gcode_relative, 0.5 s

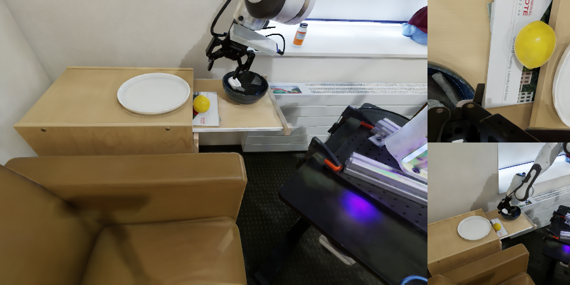R 555 148 150, 26 24 -94, 55 76 35, 84. Camera 110 614 492, 48 -49 -73, -68 -74 5

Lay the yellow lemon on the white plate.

G91 G1 X-0.5 Y26.1 Z-13.9 A1.8 B0.0 C0.9 S83.9
